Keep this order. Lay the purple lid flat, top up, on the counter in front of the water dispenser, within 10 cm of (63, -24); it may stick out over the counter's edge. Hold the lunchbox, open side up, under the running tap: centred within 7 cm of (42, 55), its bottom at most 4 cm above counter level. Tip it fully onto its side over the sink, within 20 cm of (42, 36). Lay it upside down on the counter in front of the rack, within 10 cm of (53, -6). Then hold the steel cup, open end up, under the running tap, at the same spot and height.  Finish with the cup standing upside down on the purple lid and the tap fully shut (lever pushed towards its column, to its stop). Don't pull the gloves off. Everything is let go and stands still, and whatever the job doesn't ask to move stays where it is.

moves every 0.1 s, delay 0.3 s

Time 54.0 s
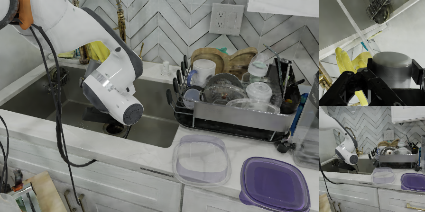C537 R432623454444519580424450458058e428517339

R491536529510495487490
R493539531510496488490
R494542533511497488490
R492542538510498490490
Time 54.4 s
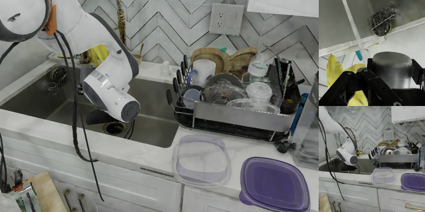C537 R426632459440522577421469447058e435521345

R492539541509499491490
R494535541508500493490
R497526534507501495490
R498519531505502496490e506522526
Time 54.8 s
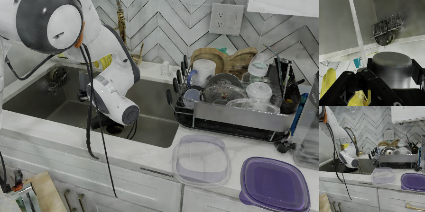C537 R423641466438522576421482441058e443528353

R499514528504503497490e500516523
R499511527503503497490
R497508525502502497490
R498507522502502497490
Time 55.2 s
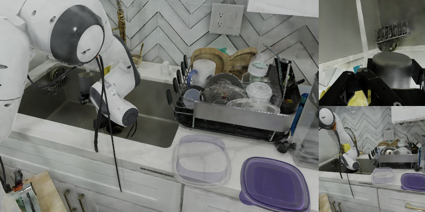C537 R420649474438521575422488439058e449536360

R499507519502503498490
R500508517502503498490
R500508516502503498490
R500509516502503498490e493507514
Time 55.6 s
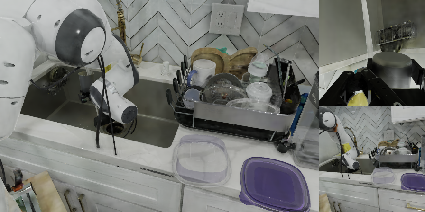C537 R419649479437521575422489438058e448538363

R500508514502503498490e492506513
R500506512501503498490
R499503509502503499490
R501502508502503499490
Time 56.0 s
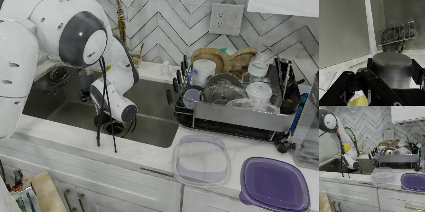C537 R419651482438521575422489438058e448539365

R502502506502503499490
R502502506502503499490
R501502505
R499501504
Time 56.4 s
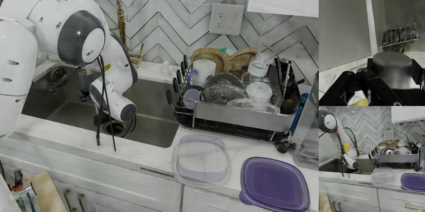C537 R418651483438522575422490439058e447540367

R499501502
hold
hold
hold
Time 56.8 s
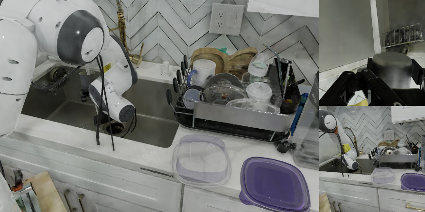C537 R418652484440521577420491440058e446540368

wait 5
R504496485497501504490
R508493471493502508490
R511490459490503511490
R514480449487505515490
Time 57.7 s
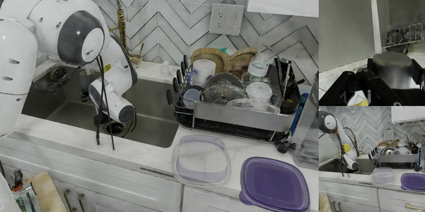C537 R418652484440521577420492440058e446540367

R514470443484505518490
R512460446483505520490
R511454449482505521490
R509451454482505521490
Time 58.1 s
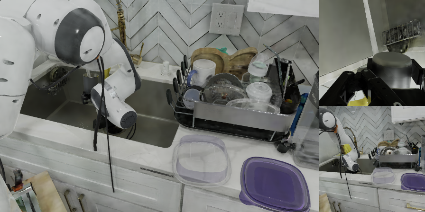C537 R423651477442519579419479445058e447537364

R507451456482505522490
R507452457482505522490
R507453457481505522490
R508456457481505522490
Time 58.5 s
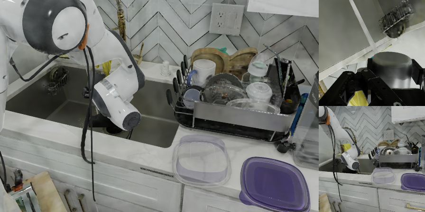C537 R429640467444518581422454456058e442528354

R509459457481506522490
R511465458482506523490
R512471459483506523490
R514477460484506524490
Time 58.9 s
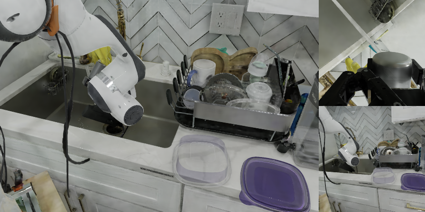C537 R433626460445517582433432469058e433520344

R515482461484506525490
R515484463484506525490
R515485464484507525490
R515485465485507525490
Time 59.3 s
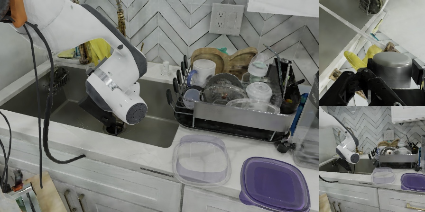C537 R439617452448515584449416484058e425515336

R514485465485506525490
R514485465485506525490
R515485465484506526490
R515485465484506526490
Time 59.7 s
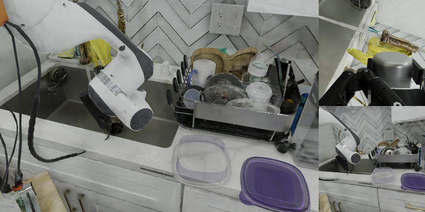C537 R446612445451513586471404497058e421514332

R514485466484506526490
R514485466485507526490
R513486466485507526490
R515487464485507526490
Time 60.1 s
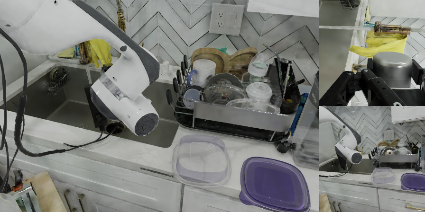C537 R454607437455511589498401511058e417513327

R518488462486507526490
R522490460487507526490
R525493458489507525490
R520497463491505521490
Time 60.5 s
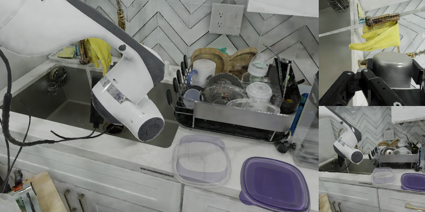C537 R461602430460510591523405521058e414512324

R521500463492505520490
R522501463493505520490
R523502464493505520490
R526502463494505521490
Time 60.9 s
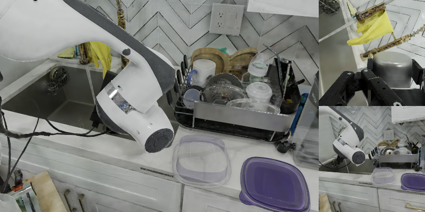C537 R470599421465508593543413524058e413512321

R529503463494505521490
R529504465494504521490
R531504465494504521490
R532504465494504522490
